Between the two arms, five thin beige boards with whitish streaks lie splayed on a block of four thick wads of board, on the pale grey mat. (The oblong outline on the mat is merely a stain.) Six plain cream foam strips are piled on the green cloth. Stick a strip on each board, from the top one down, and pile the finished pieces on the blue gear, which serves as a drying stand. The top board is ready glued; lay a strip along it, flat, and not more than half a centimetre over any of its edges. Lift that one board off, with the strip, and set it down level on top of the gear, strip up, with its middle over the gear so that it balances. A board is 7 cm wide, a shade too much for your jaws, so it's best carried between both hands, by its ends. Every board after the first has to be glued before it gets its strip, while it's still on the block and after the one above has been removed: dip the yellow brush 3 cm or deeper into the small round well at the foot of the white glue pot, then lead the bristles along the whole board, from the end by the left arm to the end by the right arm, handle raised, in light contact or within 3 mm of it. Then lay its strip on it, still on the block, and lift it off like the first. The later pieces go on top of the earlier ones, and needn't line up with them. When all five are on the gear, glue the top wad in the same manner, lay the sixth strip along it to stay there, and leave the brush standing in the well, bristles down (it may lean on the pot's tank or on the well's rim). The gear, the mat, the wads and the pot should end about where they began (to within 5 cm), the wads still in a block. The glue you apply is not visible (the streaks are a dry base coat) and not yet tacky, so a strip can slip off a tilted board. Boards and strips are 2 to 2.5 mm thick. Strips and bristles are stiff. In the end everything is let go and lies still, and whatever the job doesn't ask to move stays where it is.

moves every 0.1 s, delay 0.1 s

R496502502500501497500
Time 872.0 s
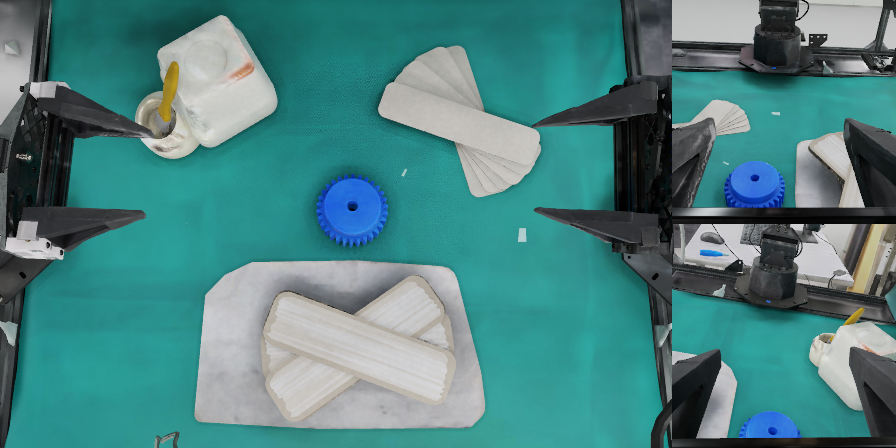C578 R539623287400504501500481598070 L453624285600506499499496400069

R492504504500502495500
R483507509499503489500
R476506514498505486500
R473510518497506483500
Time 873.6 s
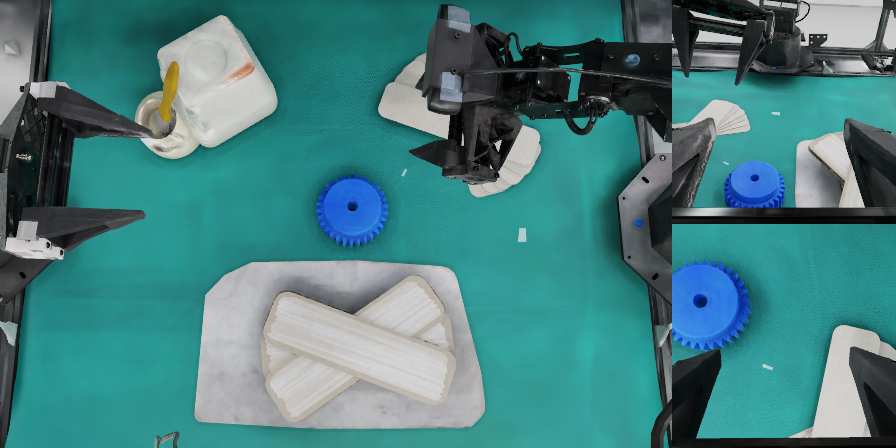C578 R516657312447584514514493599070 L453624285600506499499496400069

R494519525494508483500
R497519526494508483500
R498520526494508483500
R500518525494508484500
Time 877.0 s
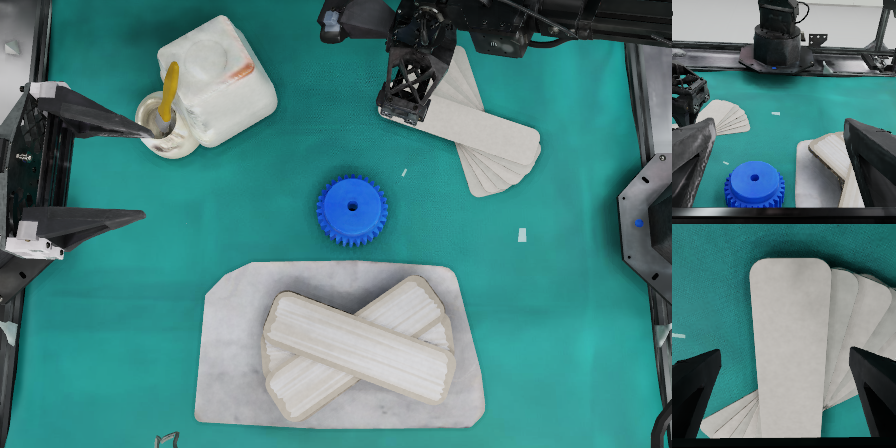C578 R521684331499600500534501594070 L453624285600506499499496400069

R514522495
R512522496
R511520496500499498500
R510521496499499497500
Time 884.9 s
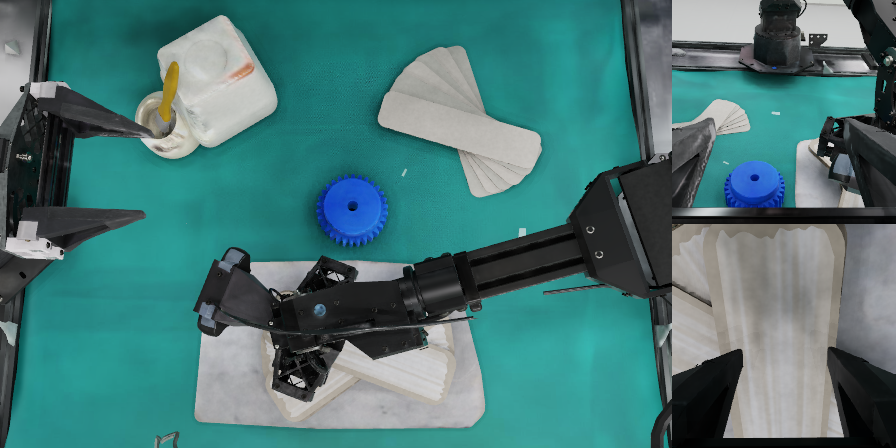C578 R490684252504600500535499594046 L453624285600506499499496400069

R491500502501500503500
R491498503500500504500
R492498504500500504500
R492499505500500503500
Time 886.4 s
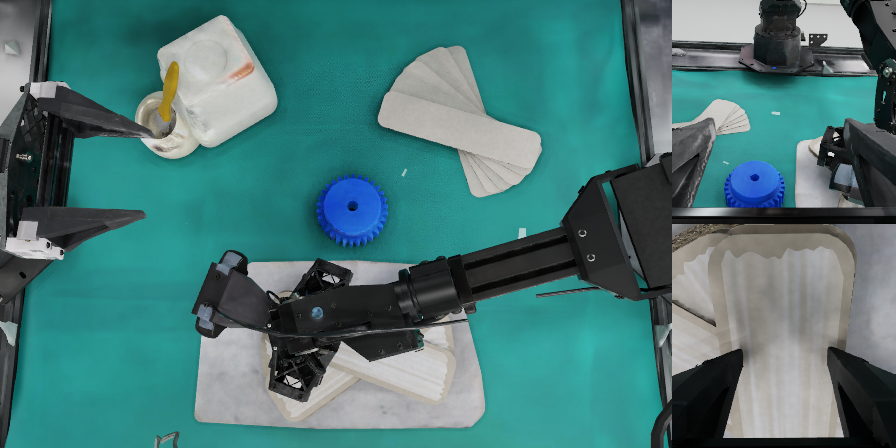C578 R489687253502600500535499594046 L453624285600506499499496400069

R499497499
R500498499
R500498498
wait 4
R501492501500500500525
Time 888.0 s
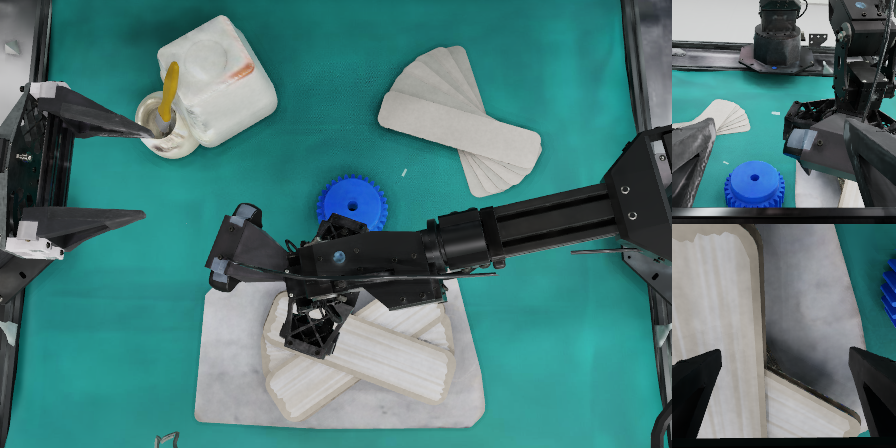C578 R495679269502600500533500594070 L453624285600506499499496400069

R515496530
R518498532
R519498537
R514499530
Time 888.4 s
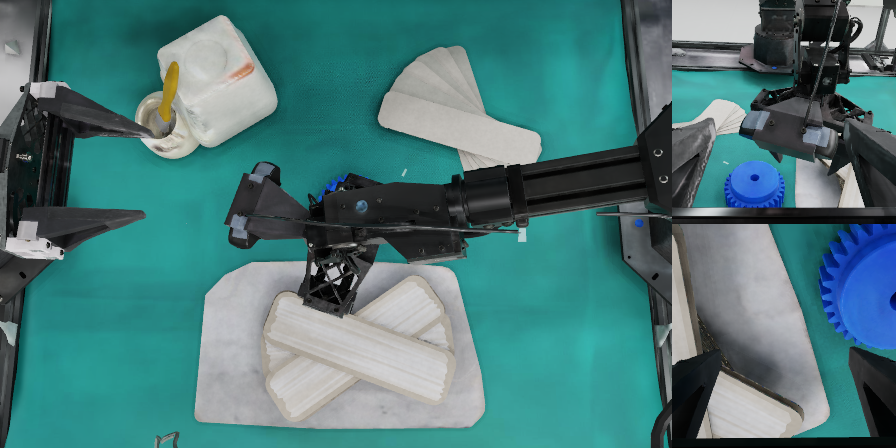C578 R499679278502600500532500595070 L453624285600506499499496400069

R515500530500500500500
R518502532
R520502536
R516502529
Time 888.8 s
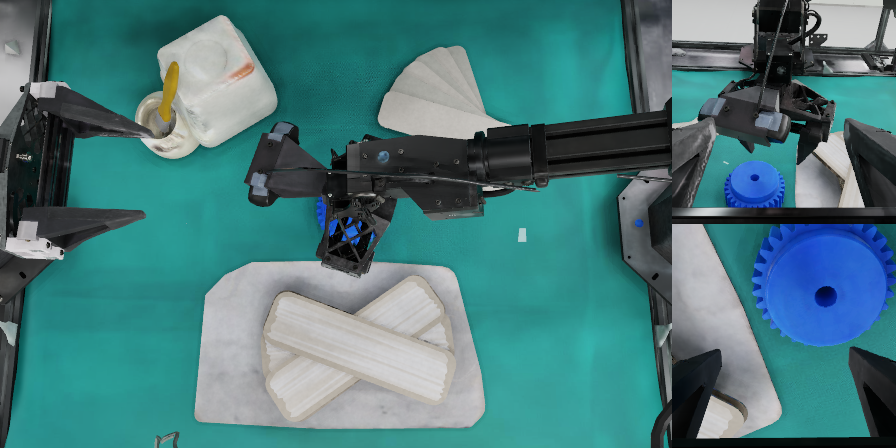C578 R504679289501600499531500595070 L453624285600506499499496400069

R516503529
R518504531500499500500
R520504536
R516503529
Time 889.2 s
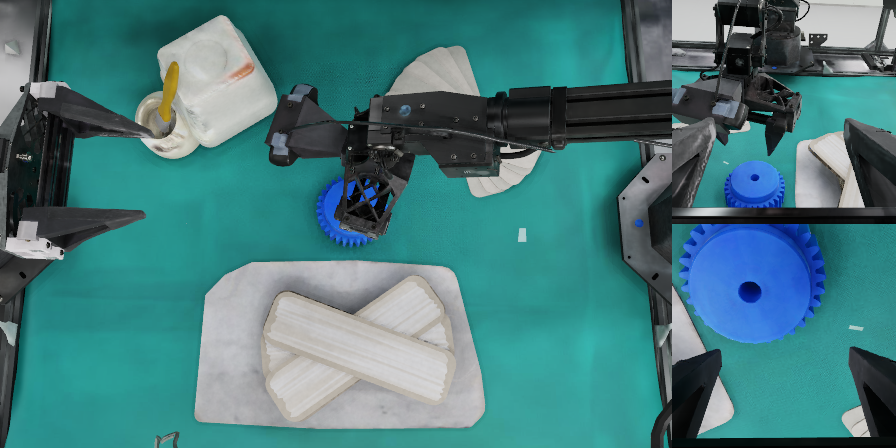C578 R509679300501600499531500595070 L453624285600506499499496400069

R517503529
R519504530
R520504535500499499500
R517504528
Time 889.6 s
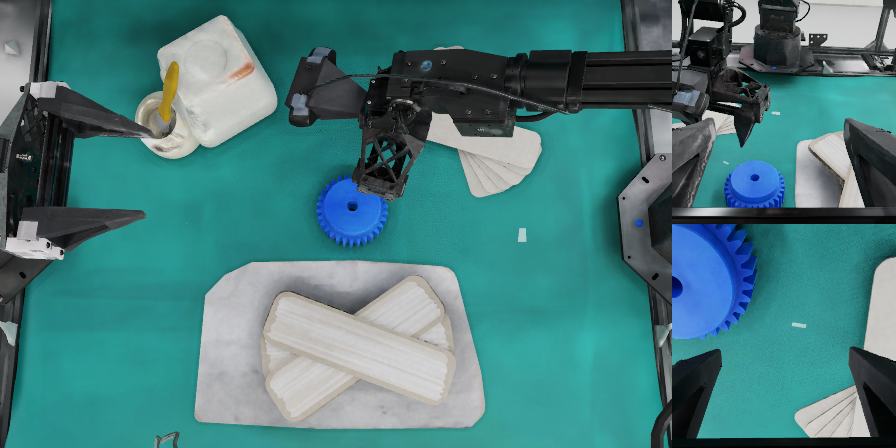C578 R513680311501600499530500595070 L453624285600506499499496400069

R516503525
R515503522
R514502522
R514502520
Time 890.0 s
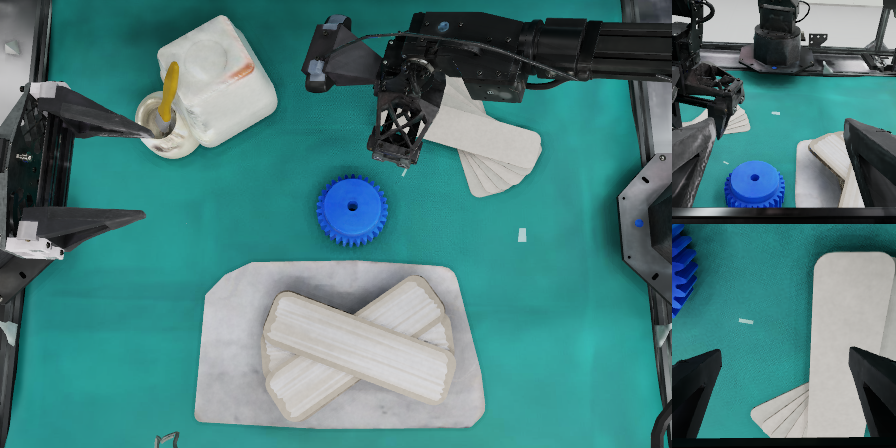C578 R517680319501600499530500595070 L453624285600506499499496400069

R512502516
R510502511
R509502508
R509502508
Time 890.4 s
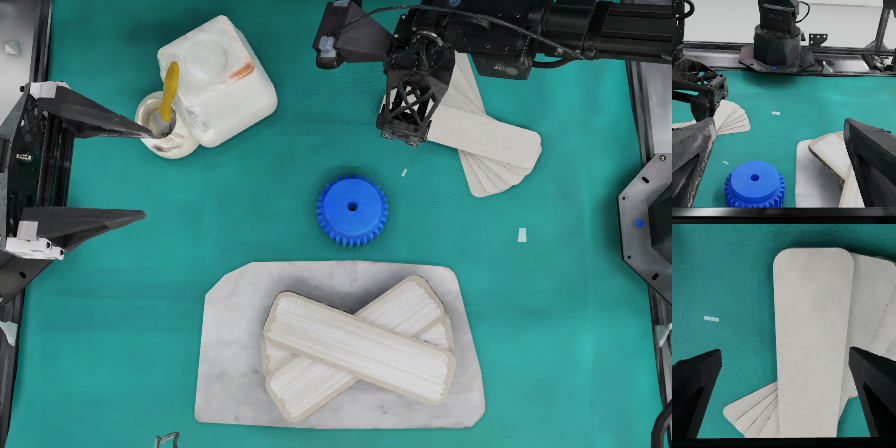C578 R519680324501600499530500595070 L453624285600506499499496400069

R509502508
R508502507
R508501507
R507502505
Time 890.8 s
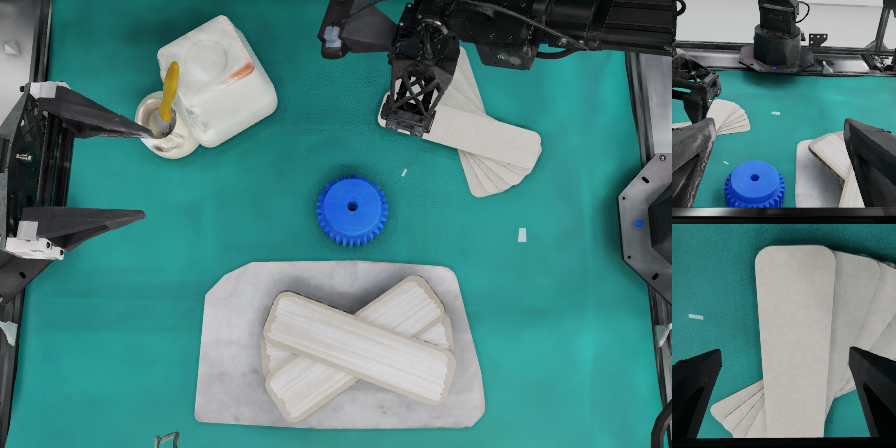C578 R521680327501600499530500595070 L453624285600506499499496400069

R506502503
R505502500
R505502500
R505502499
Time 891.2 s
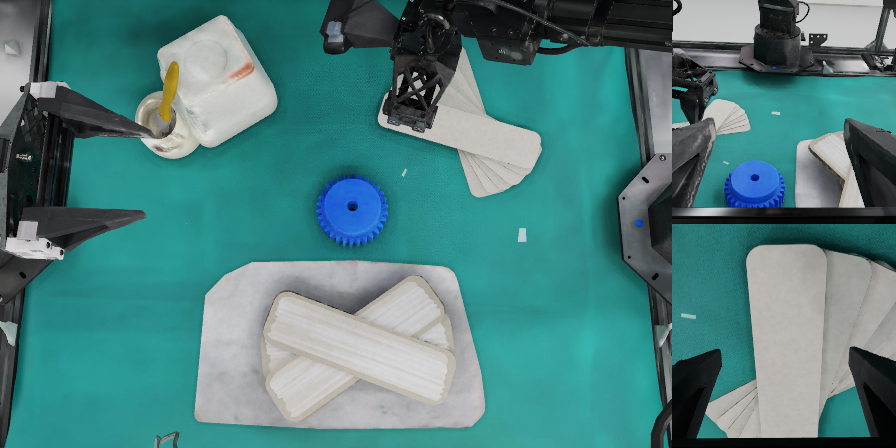C578 R521680328501600499530500595070 L453624285600506499499496400069

R503501500
R502501500
R502501500
hold
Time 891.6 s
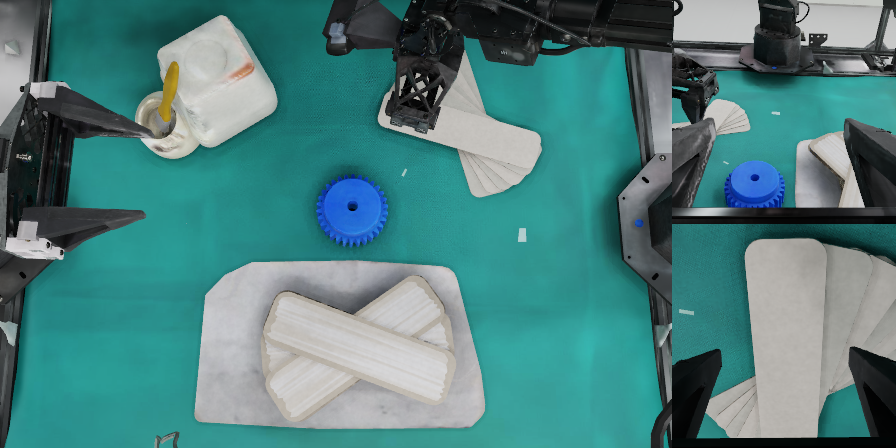C578 R522681328501600499530500595070 L453624285600506499499496400069

hold
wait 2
R503504499500499500500
R506507498
R514516495
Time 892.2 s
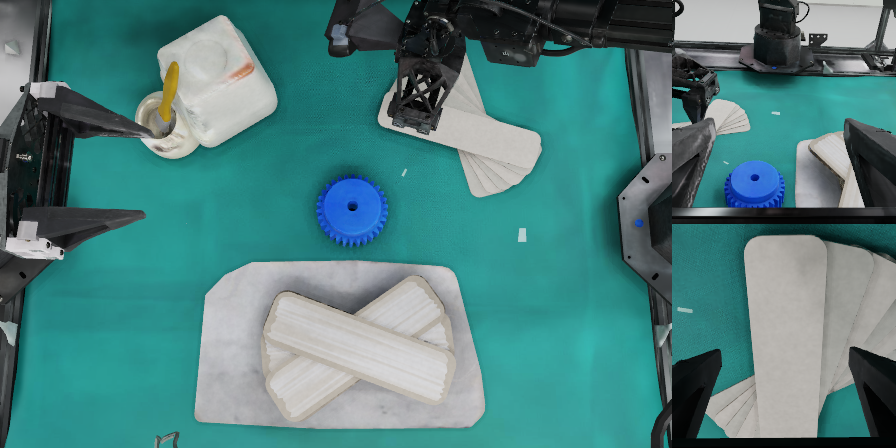C578 R523682327501600499530500595070 L453624285600506499499496400069

R519521494
R515516496
R513516496
R512517497
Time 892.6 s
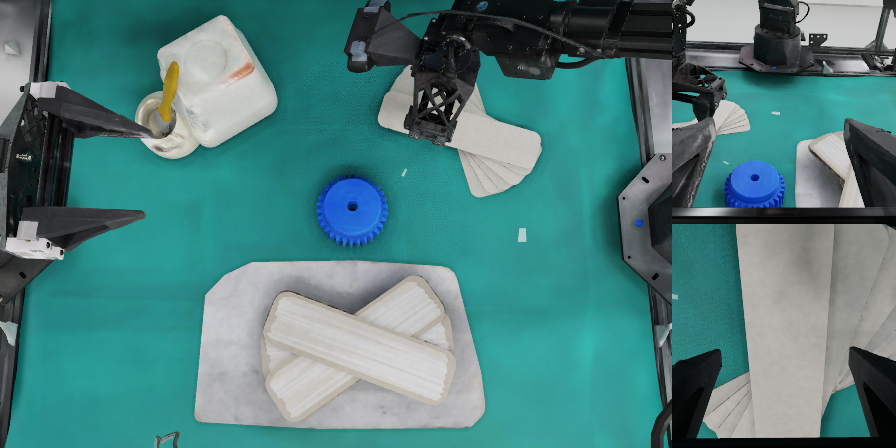C578 R529687326501600499530500596070 L453624285600506499499496400069

R510516497
R507515498
R504514499
R503514499
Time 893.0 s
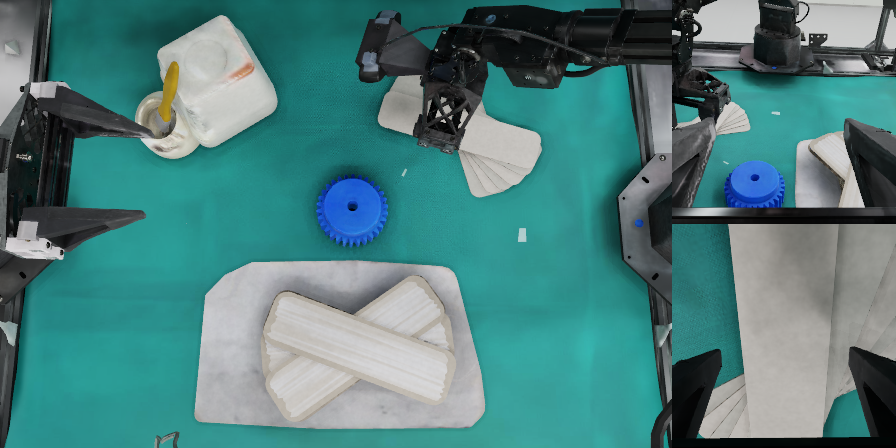C578 R531692325500600500530500596070 L453624285600506499499496400069

R502514499
R503515499
R503517498
R503516498
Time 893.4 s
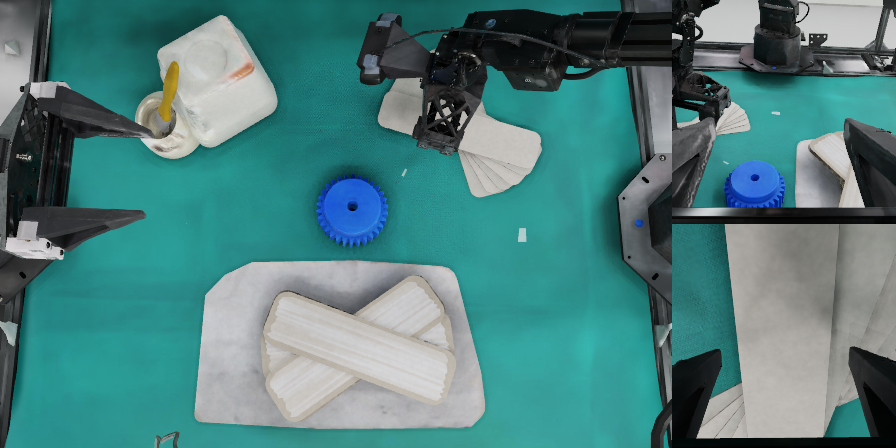C578 R531694325499600500530500596070 L453624285600506499499496400069

R503515498
R503514498
R504512498
R504511498
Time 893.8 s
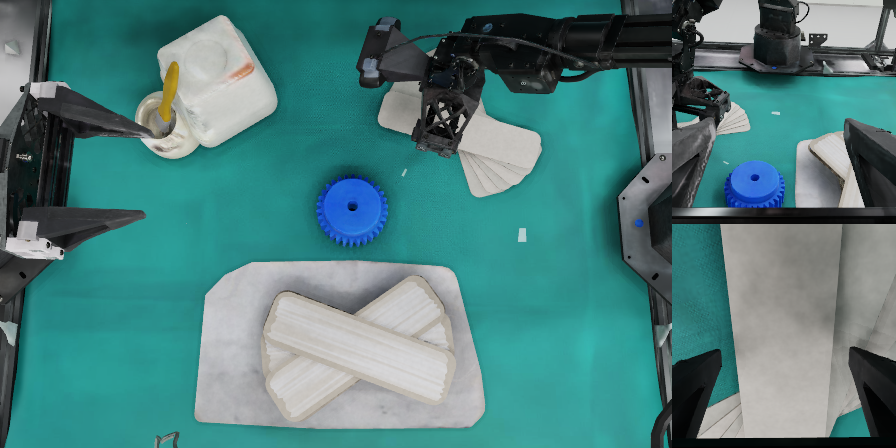C578 R531695325499600500530500596070 L453624285600506499499496400069

R503509498
R503509498
R503509498
R503509498
R502506499
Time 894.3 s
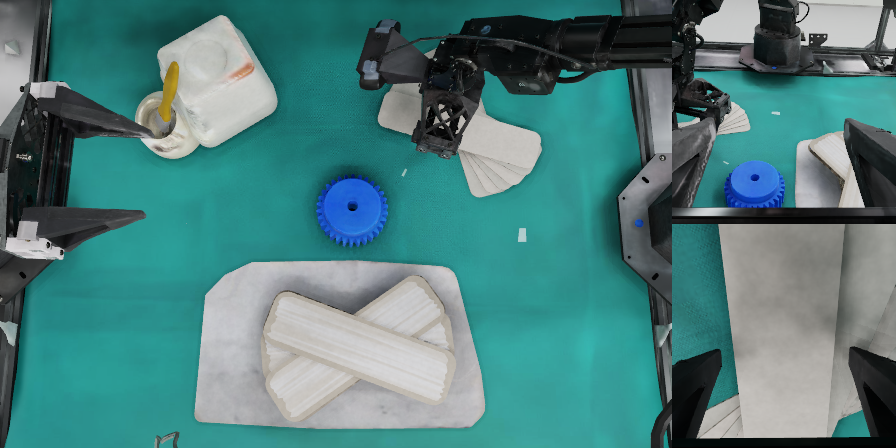C578 R531697325500600500530500596070 L453624285600506499499496400069

R502504499
R501503499
R502502499
R501502499
R501502499
R502502499
R502502499
R501501499
R502501499500499499476
R502501499500499499476
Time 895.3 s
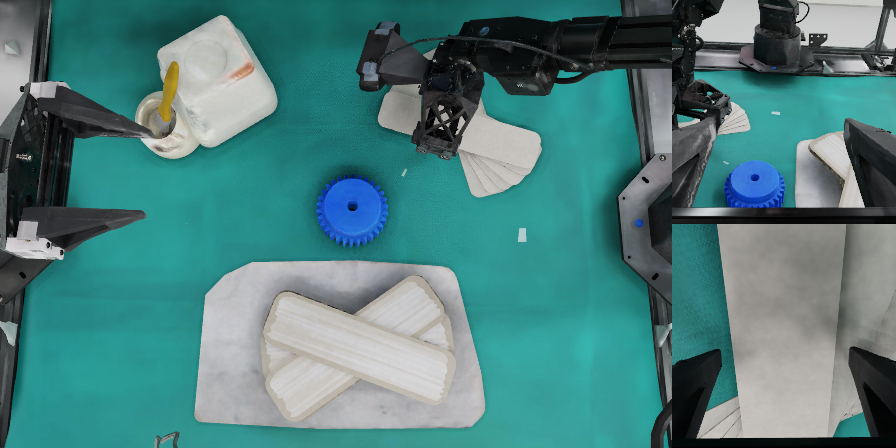C578 R532697326501600500529500596060 L453624285600506499499496400069

R500501497499499500486
R500501496499499500491
R500501496499500500491
R500501497499500500491
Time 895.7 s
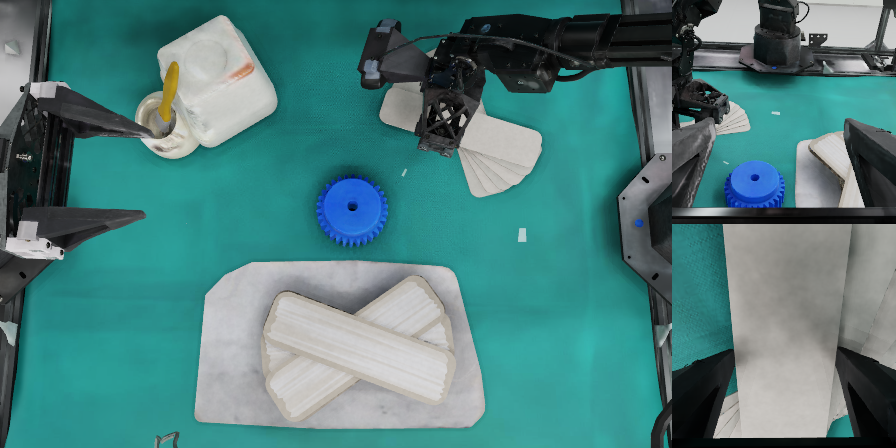C578 R532697326501600500529500596055 L453624285600506499499496400069

R499501497
R500502496
R500501497
R500501497
R500500497
R500498497
R500488497
R500478497
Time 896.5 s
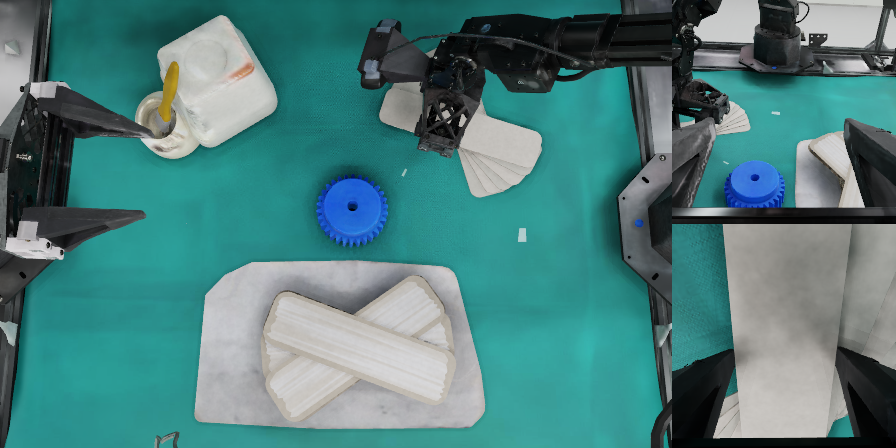C578 R532697325501600499529501596055 L453624285600506499499496400069

R498473499
R494471501502499502490
R492478503502499503490
R491484503502499504490
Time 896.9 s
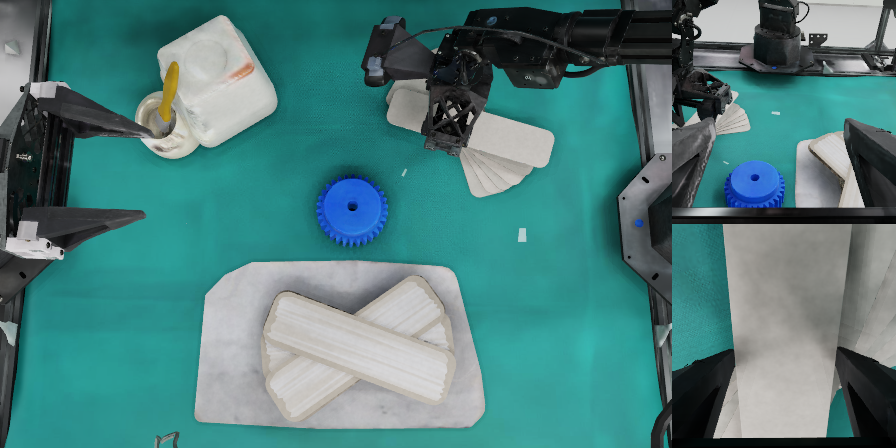C578 R534692324505600497529502596055 L453624285600506499499496400069

R492487503502500504490
R491488504503500504490
R492488504503500504490
R492489503502499504490
R493491503502500503490
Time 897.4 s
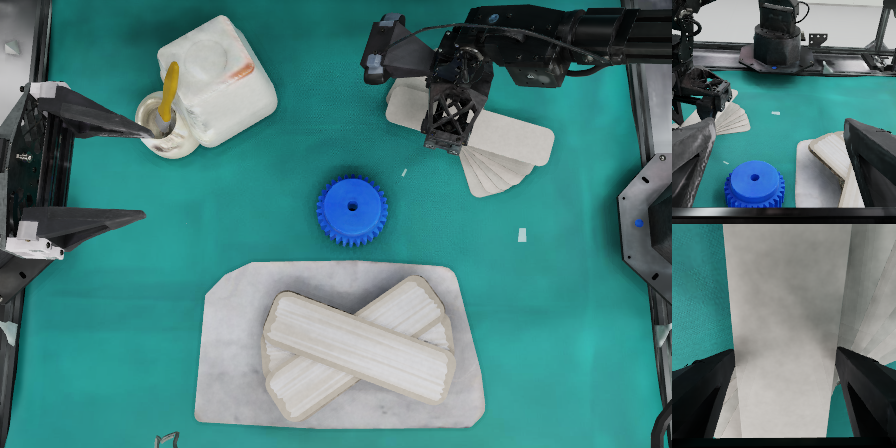C578 R533690324503600498529501596055 L453624285600506499499496400069

R496495502
R498497501
R499498500
hold
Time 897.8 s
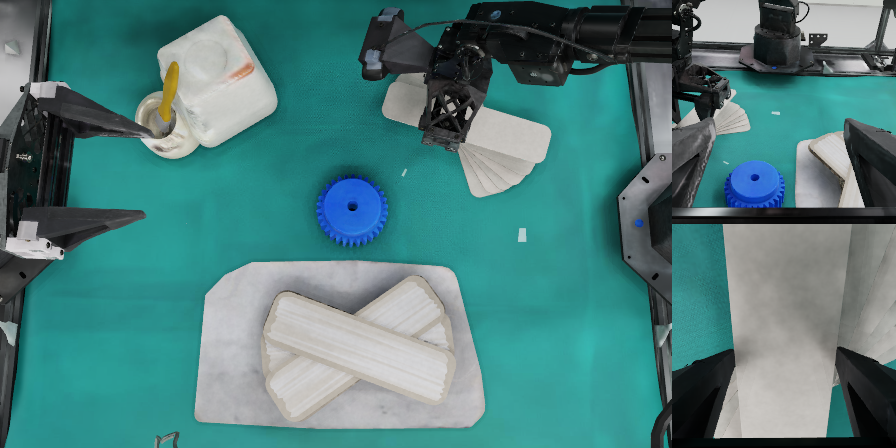C578 R532689325501600499529500596055 L453624285600506499499496400069

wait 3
R498497495
R495493489
R490488478
R487485470
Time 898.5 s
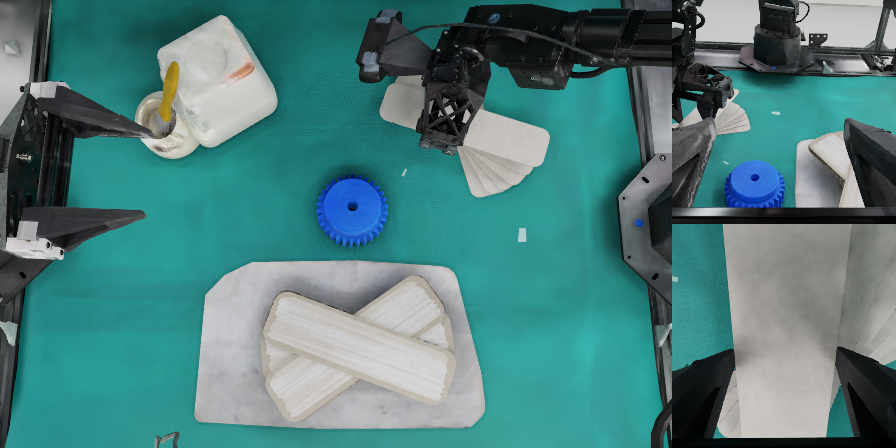C578 R530687322501600499530500595055 L453624285600506499499496400069

R487485469
R487486468
R486487467
R484487466
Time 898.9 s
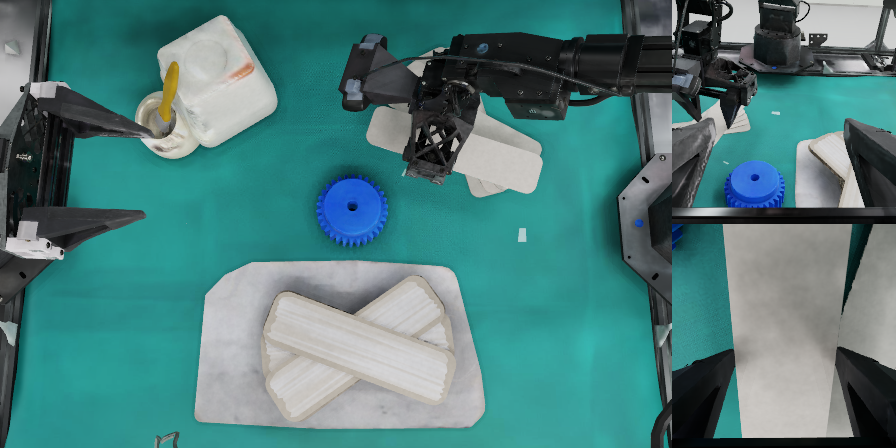C578 R524681308501600500530500595055 L453624285600506499499496400069

R484489464
R483491463
R484493463500500499490
R483497463
